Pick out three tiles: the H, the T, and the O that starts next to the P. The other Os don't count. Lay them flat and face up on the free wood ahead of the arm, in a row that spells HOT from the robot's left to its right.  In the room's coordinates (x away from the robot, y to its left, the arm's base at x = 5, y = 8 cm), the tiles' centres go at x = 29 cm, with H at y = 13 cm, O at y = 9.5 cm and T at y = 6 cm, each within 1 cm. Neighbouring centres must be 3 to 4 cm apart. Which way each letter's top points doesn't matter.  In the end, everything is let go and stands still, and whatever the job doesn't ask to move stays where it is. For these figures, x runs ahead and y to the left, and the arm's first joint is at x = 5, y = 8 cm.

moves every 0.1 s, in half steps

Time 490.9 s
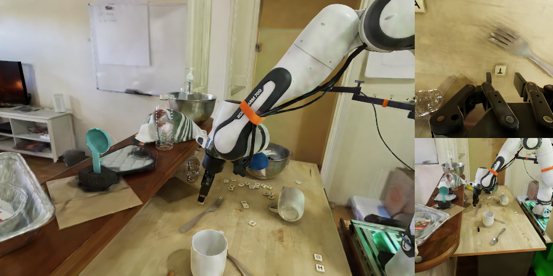C520 R505623425476597504486500401041e594485378

hold
hold
hold
hold
hold
hold
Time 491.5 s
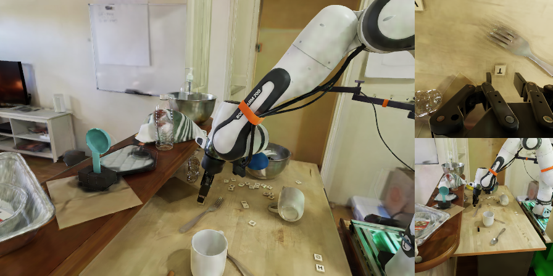C520 R504623425476597503487500401041e594486379

hold
R502504499
R500510500502502504500
R499516503
R497524503503502507500
R496524506503502507500
R499524507505500507500
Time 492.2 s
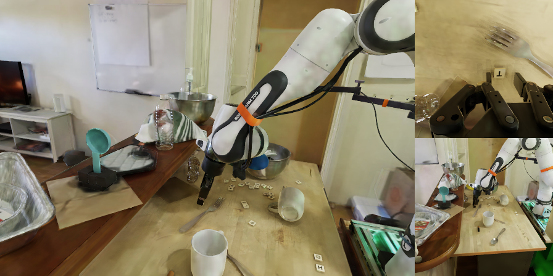C520 R504626425474597502486498401041e593487380

R500518506
R500512504
R497506503
R497504503
R498502505
R498502505
R500502504
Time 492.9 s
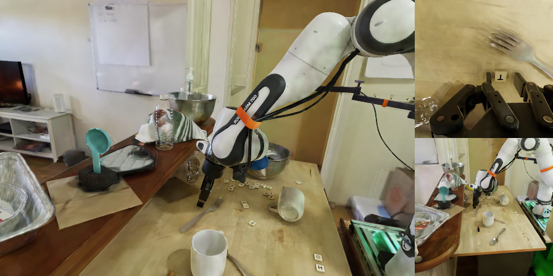C520 R504628425474596503486499401041e592488381

R500502504
R502502504
R503502501
R504502500
hold
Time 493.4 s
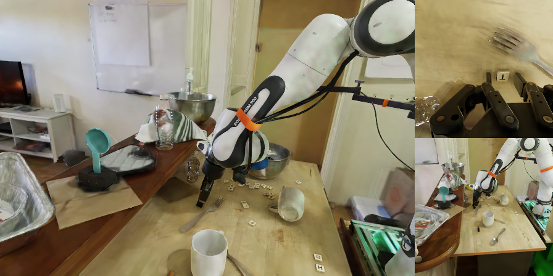C520 R504628426472596504486500401041e592488381

hold
hold
hold
R502498499499500498460
R502498499499500498460
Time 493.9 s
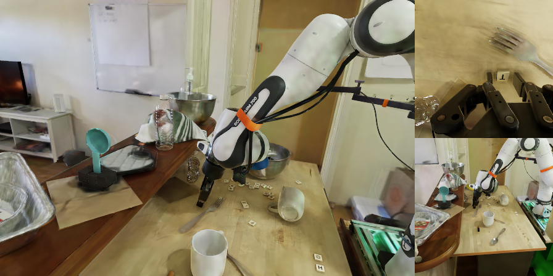C520 R504628426472596504486501401033e592488381

R502500499499500498462
R503496497499500498473
R503496497499500498483
R503496497499500498483
R503496497499500498483
R503496497
R503496497
R503496497
R503496497
R507472495
R510448494
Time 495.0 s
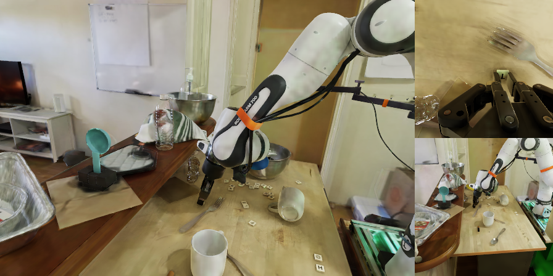C520 R504627425473596504486500401017e593487380

R546438464498502496490
R581438434498504494490
R620458403497506486490
R645474384496508480490
R657482377495510472490
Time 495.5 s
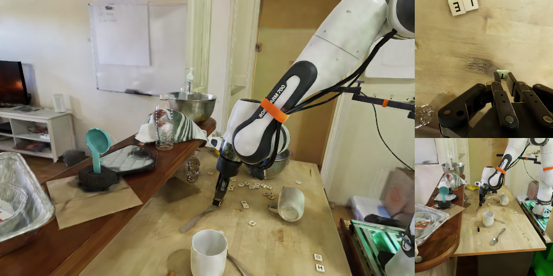C520 R520620413480598502485499401017e604478372

R659486376493512468490
R656484380494514464490
R653482383493516462490
R649480389493516462490
R647480394494516464490
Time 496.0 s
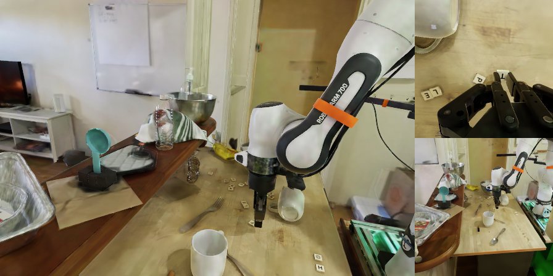C520 R550621389507600496477498403017e620470364

R652480418496514469490
R658482437498512473490
R651490462501508482490
R638496478503506490490
R596514493504506498490
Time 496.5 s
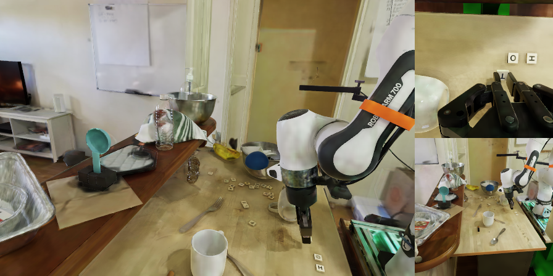C520 R580621377525596492473499404017e635468361

R560530504503506503490
R520530511505504507490
R496528517507502506490
R484518519507502506490
R479512522506502504490
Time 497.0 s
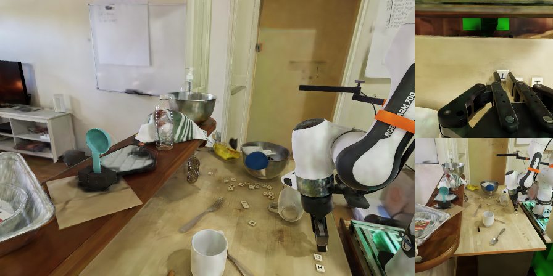C520 R588626375525596491472498404017e637467361

R477506523506502504490
R476504521506502504490
R474502521507502506490
R472502522507502506490
R478502520504502505490
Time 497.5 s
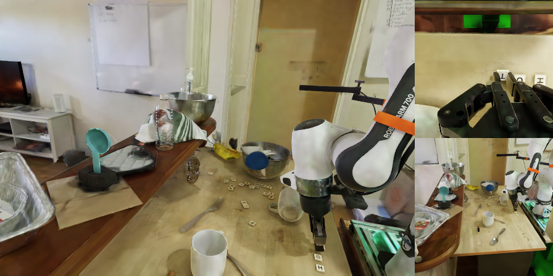C520 R586626377523597492471499404017e636467361

R484502513
R490502508
R496500502
hold
hold
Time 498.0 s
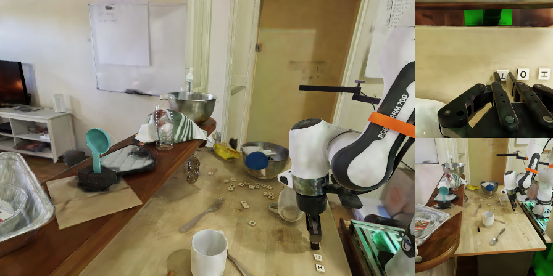C520 R585626378523597493471500404017e634468362

hold
hold
hold
R502498499500500500514
R502498499500500500511
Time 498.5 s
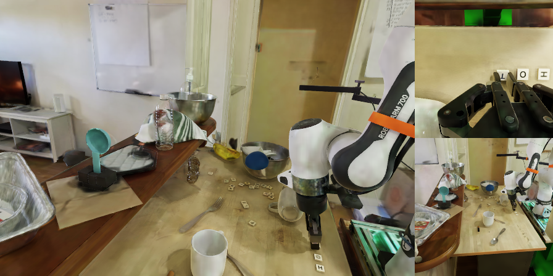C520 R585626378523597493471500404021e634468362

R502498499500500500511
hold
hold
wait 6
R502476499
R500452500
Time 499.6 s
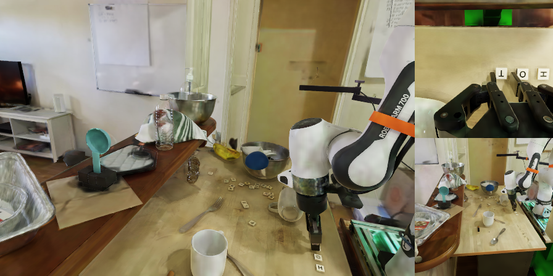C520 R585626378523597493471500404029e637468361

R488408503
R473372507
R460358512501500502540
R455360512501500502540
R461386510501500502540
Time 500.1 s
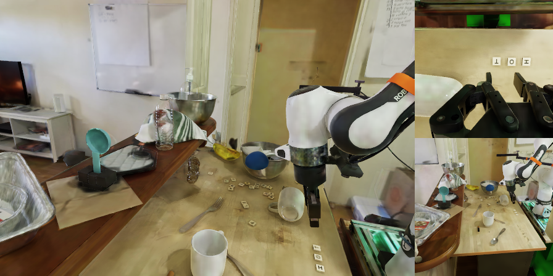C520 R580605380523597494471501404045e655468356

R468412507498500501540
R479450502497500499538
R487476499497500497528
R492492497497500497519
R494498496497500497509
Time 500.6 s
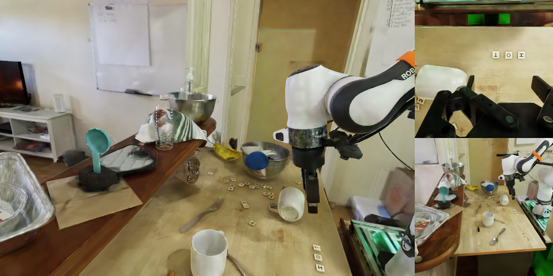C520 R577596381522597494471501404088e661470354

R494498496
R494498496
R491498495
R491500495
R493502494
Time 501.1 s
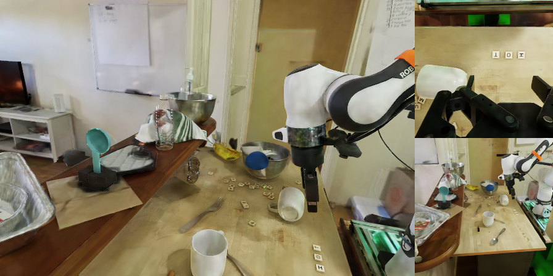C520 R577596381523597494470501404088e660470355

R495504493
R498504494
R498502494
R498500496
hold
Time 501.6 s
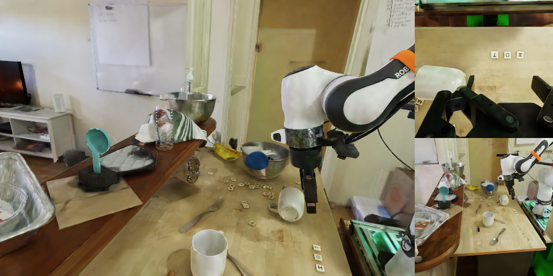C520 R577596381524597493470501405088e659469355

hold
hold
hold
hold
hold
hold
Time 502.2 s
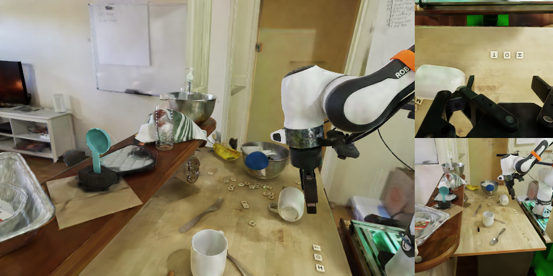C520 R577596381524597493471500404088e659469355

hold
hold
hold
hold
hold
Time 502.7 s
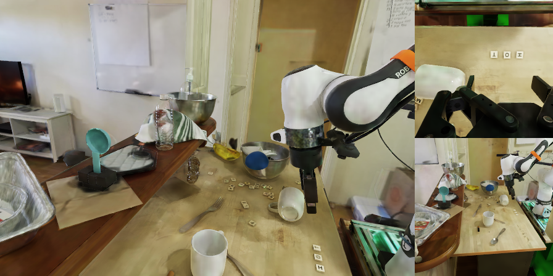C520 R576596381523597493471500404088e659469355

hold
hold
hold
hold
hold
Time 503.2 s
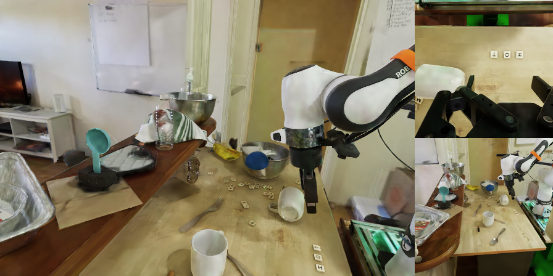C520 R576596381523597493471500404088e659469355

done
